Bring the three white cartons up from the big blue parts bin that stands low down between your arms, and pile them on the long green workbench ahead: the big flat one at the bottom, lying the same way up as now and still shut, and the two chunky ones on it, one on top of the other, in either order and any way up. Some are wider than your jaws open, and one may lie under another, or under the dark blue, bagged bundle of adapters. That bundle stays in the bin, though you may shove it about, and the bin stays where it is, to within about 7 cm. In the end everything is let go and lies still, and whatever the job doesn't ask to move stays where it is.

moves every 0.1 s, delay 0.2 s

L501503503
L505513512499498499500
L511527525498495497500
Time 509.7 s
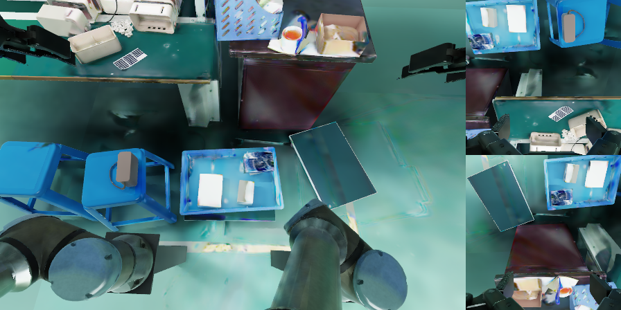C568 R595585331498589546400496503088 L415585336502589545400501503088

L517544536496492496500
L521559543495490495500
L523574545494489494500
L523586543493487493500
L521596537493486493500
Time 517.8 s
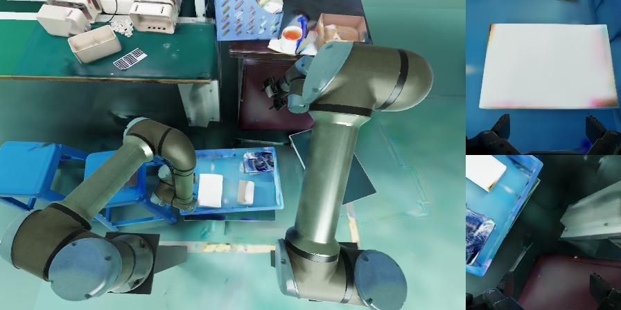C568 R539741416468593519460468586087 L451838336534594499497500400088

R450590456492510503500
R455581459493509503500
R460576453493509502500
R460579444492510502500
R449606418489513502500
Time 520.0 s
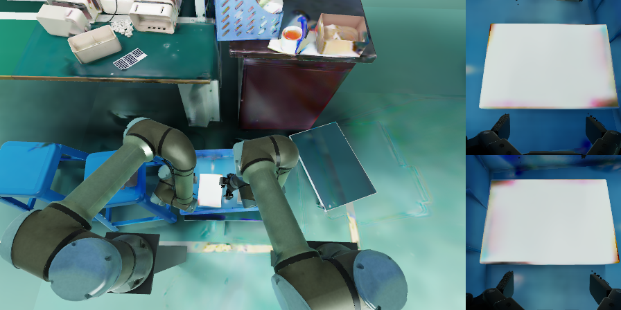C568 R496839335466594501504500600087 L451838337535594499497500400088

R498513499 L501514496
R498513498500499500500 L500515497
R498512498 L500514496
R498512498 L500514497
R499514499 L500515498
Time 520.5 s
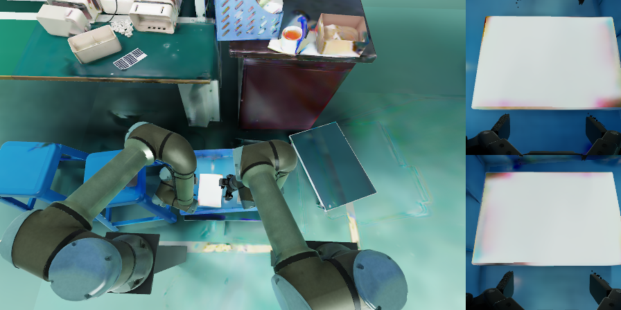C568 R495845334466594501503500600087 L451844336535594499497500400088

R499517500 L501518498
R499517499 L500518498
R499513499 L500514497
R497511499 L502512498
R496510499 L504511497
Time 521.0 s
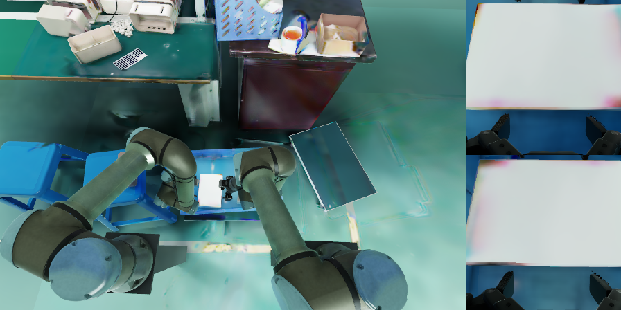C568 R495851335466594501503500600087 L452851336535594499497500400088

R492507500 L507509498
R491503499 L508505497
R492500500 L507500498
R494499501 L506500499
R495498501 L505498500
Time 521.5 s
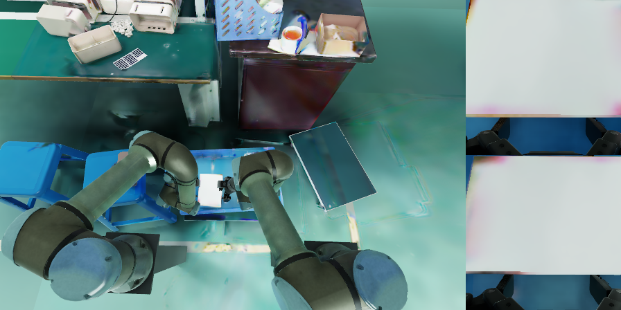C568 R492854334466594501503500600088 L454854336534594499497500400088

R496497502500499501500 L505498502
R496493502 L505494502
R495489503 L505491502
R495484503 L505486503
R495482504 L505483504
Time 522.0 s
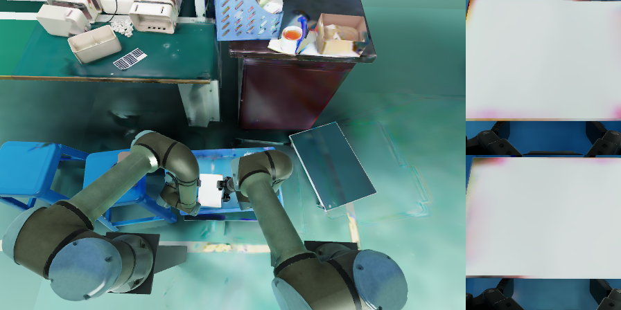C568 R492853334466594500503501600088 L455852336534594498497499400088

R495483504 L505484504
R495483505 L504484504
R494482505 L504484505
R494480506 L504481505
R494481505 L504482505
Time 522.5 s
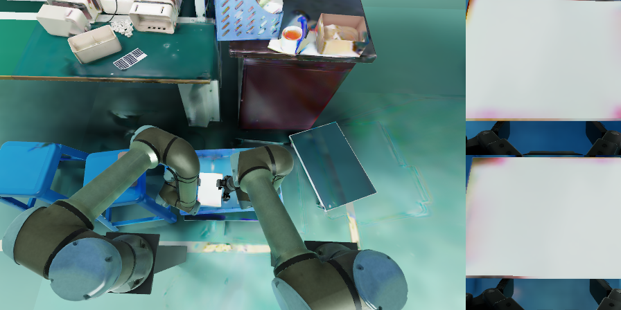C568 R492846335466594500503501600088 L455846336533594499497499400088

R494481505 L504482505
R494480506 L504482505
R494480506 L504482505
R494481506 L504483505
R494481506 L504483505
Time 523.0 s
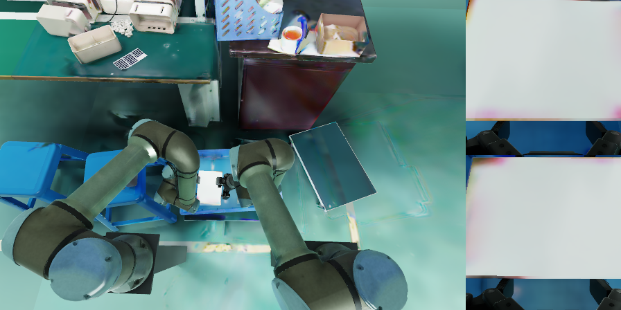C568 R491839336466594500503501600088 L454839337533594498497499400088

R494481506 L503482505
R493480506 L503481505
R493481506 L503482505
R494487504 L504489504
R495492504 L505494503
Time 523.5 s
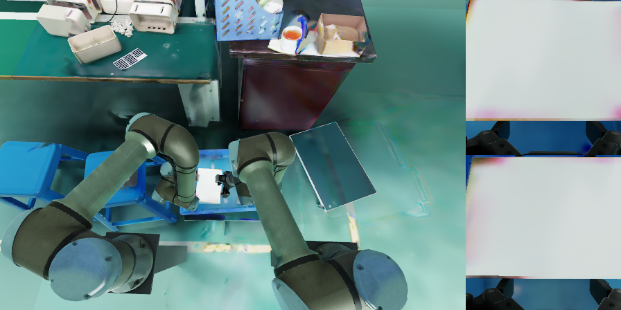C568 R491832337466594500503501600088 L454832338533594499497499400088

R495496503 L505498502
R495496503 L505498501
R495496503 L505498502
R495496503 L505498502
R495496503 L505498502
R495496503 L505498502
R495496503 L505498502
R495496503 L505498502
R495496502 L505498502
R495496503 L505498502
R495496503 L505498502
R495491503 L505492502
R495485503 L505486502
R494480504 L505481503
R494479504 L504481503
R494481504 L504483504
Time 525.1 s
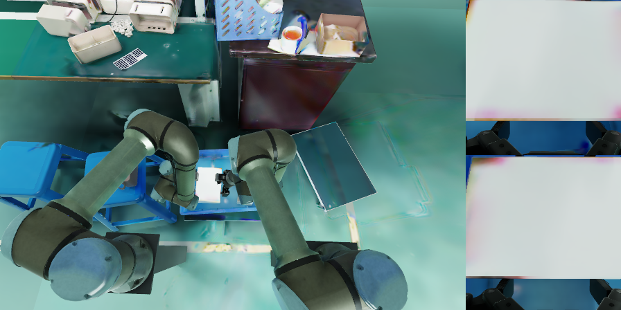C568 R491828337466594500503501600088 L454828339533594499497499400088

R494480505 L504483504
R494481505 L504483504
R494479505 L504481504
R494480505 L504481504
R494481505 L504483504
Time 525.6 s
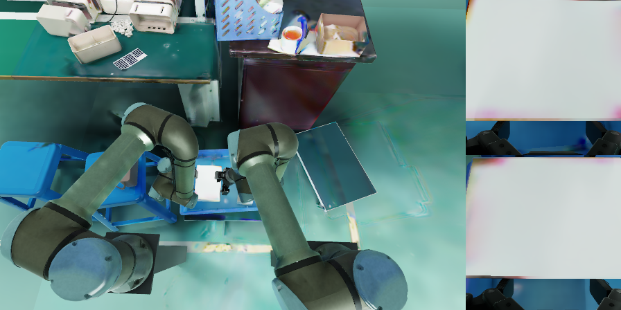C568 R490821338466594500503501600088 L453821340533594499497500400088

R493481505 L504483504
R493481505 L504483504
R493480506 L503481505
R493480506 L504482505
R493481506 L504483504
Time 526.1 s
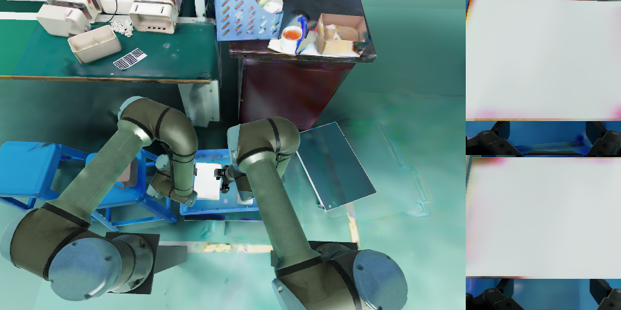C568 R490814339466594500503501600088 L453814341533594499497500400088

R494481505 L504483504
R493481506 L504482504
R493480506 L503482504
R493480505 L503482504
R493481505 L503484504
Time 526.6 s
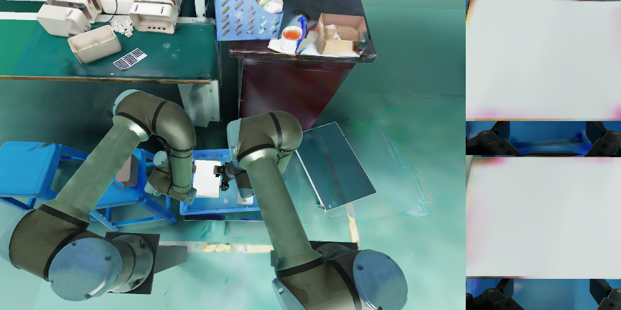C568 R490807341466594500503501600088 L452807342533594499497500400088

R493481505 L503483504
R493481505 L504483504
R493480506 L504482504
R493480505 L504482504
R493481505 L504483504
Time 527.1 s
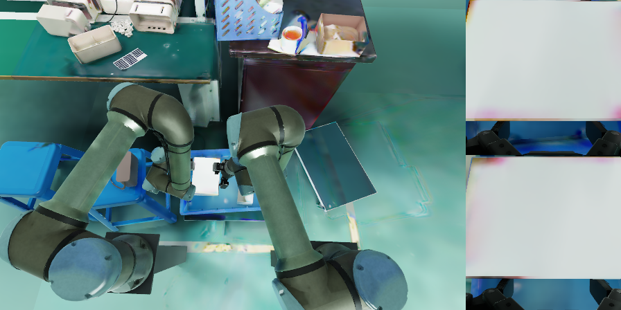C568 R489800342466594500503501600088 L452800344533594499497500400088

R493481506 L504483504
R493481506 L503483504
R493479506 L503482504
R493479505 L503482504
R493481505 L503484503
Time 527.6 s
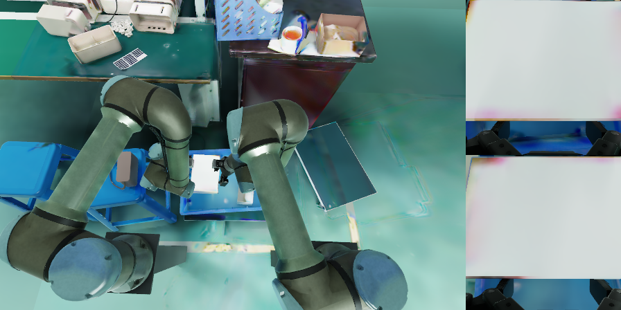C568 R489793344466594500503501600088 L451793345533594499497500400088

R493481505 L503484503
R493481505 L503483503
R493480505 L504482504
R493480506 L504482504
R493481505 L504484503
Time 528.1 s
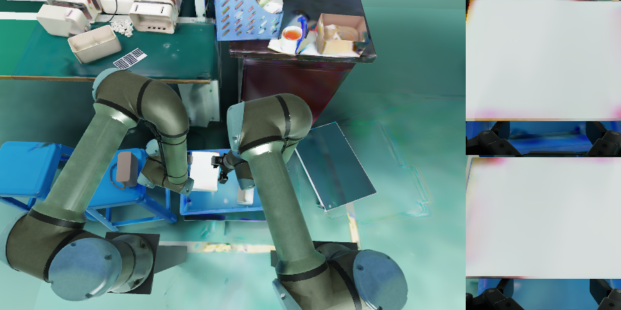C568 R488786345466594500503501600088 L451786347533594499497500400088

R493481505 L504483503
R493481505 L503483503
R493479506 L503482504
R493480506 L503483504
R493481505 L504484503
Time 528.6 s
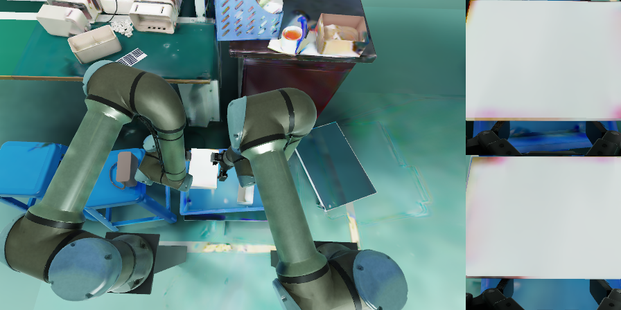C568 R487779347466594500503501600088 L450779348534594499497500400088

R493481505 L504484503
R493480505 L503483503
R492479506 L503482503
R492480506 L503482503500500498500
R493481505 L504484503
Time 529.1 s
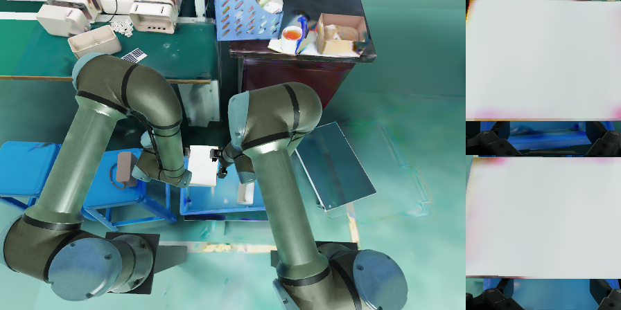C568 R487772348466594500503501600088 L450772350534594499498500400088

R493481505 L504484503
R493481505 L504483503
R493479505 L504482503
R493480505 L503482503
R493480505 L503484503
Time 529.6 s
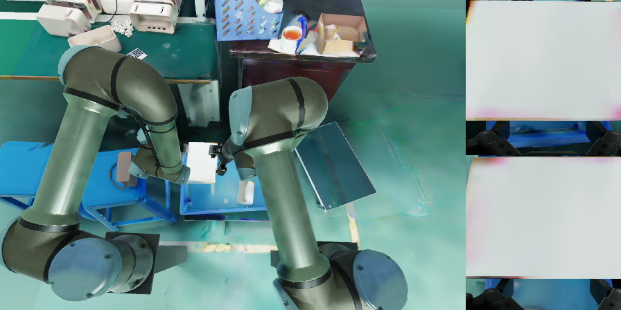C568 R486766349466594500503501600088 L449765351534594499498500400088

R492481505 L503483503
R493480505 L504483503
R493480505 L504482503
R493480505 L503483503
R493481505501499501500 L503484503
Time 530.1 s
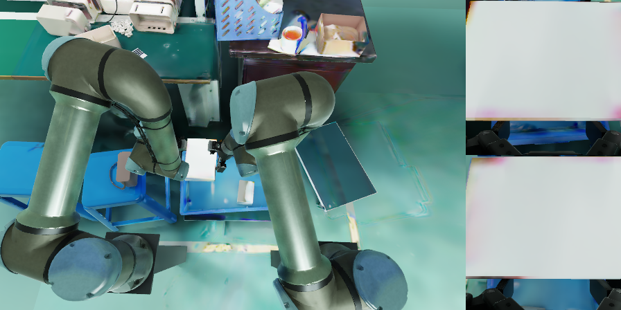C568 R486758351466594500503501600088 L449758352534594499498500400088

R493481505 L503484503
R493480505 L504483503
R493480505 L504482503
R493480505 L503482503
R492481505 L503484503
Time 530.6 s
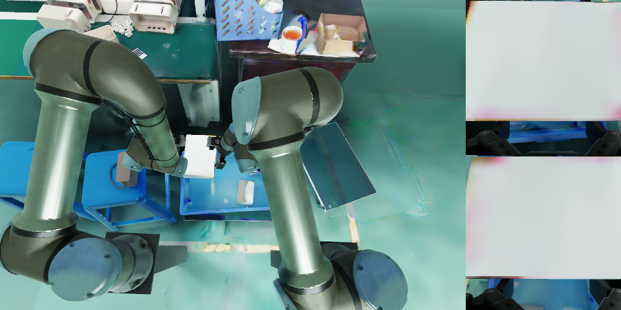C568 R485751352466594500502501600088 L448751354534594499498500400088

R492481504 L503484503
R493480504 L504484502
R493479505 L504482503
R493479505 L504482503
R492481505 L503484503
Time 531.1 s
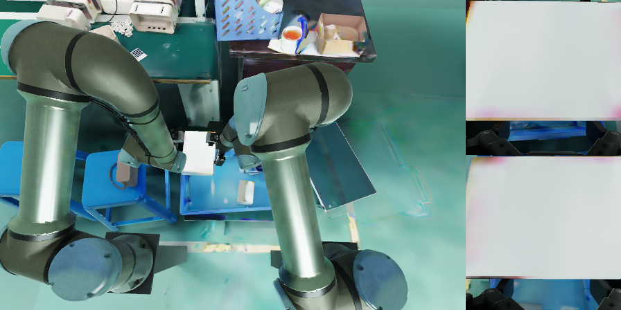C568 R485744354466594500502501600088 L448744355534594499498500400088

R492481504 L503484502
R492480505 L503484503
R492479505 L504482502
R493480505 L504483503
R493481504 L504484502
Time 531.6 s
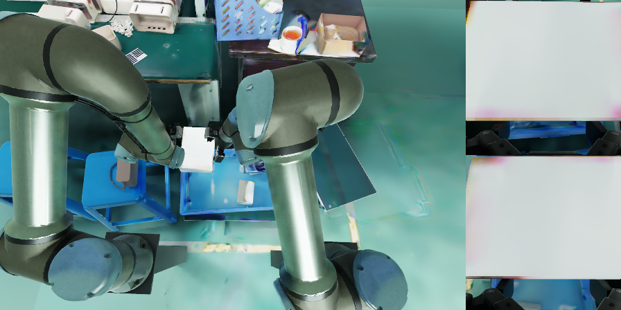C568 R484737355466594500502501600088 L447737357534594499498500400088

R493480505 L504484503
R493480505 L504483502
R493480505 L504482503
R492479505 L503482503
R492481505 L504484502
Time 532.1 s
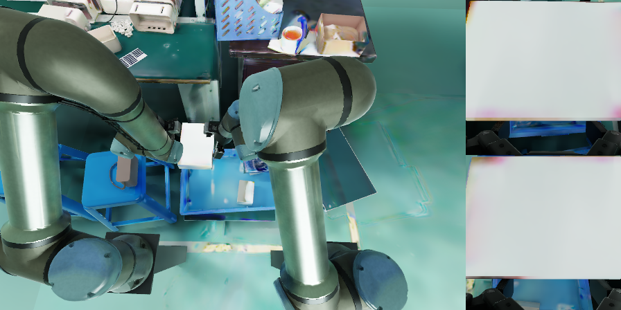C568 R484730357466594500502501600088 L447730358534594499498500400088

R492480505501499502500 L503484503
R492481505 L504484502
R492479505 L503483503
R493480505 L504483503
R493480504 L504484503
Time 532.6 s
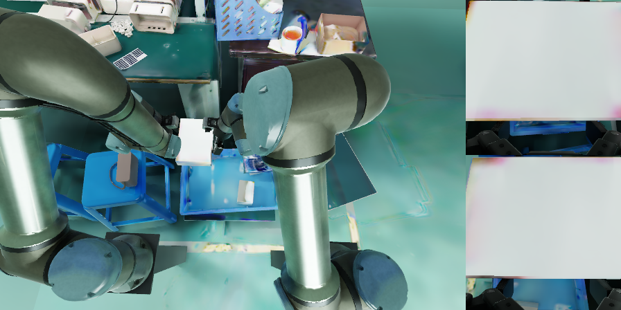C568 R483724358466594500502501600088 L446723360534594499498500400088

R493480504 L504484503500500499500
R493480505 L504483503
R492479505 L504482503
R492479505 L503482503
R492480505 L503484503
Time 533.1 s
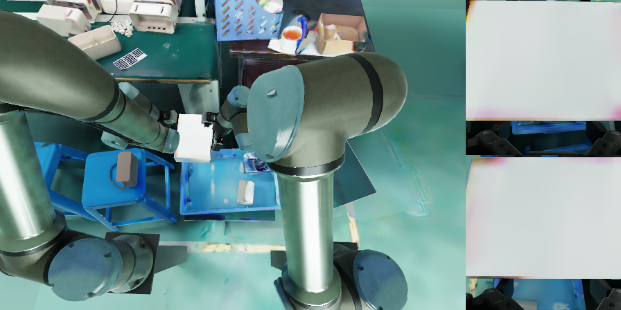C568 R483717360466594500502501600088 L446716361534594499498500400088

R492480505 L503484504
R492480505 L503484504
R492479505 L504482504
R492479505 L504482503
R493481505 L504483503
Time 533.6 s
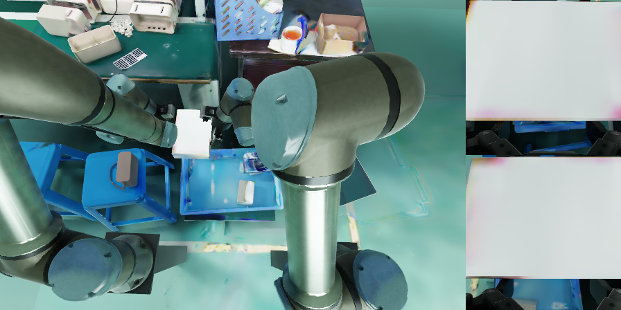C568 R482710361466594500502501600088 L445709362534594499499500400088

R492480505 L504484503
R492480505 L504484503
R492478505 L504482503
R492479505 L504482504
R492480505501499501500 L504483503
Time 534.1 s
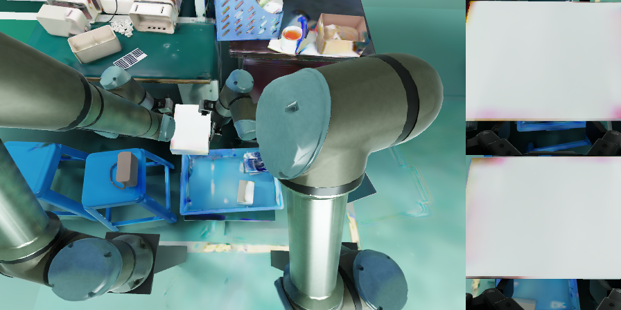C568 R482703362466594500502501600088 L444702364534594499498500400088

R493481505 L504484504
R492480505 L504483504
R492479506 L504483504
R492478506 L504483504
R492480506 L504484504
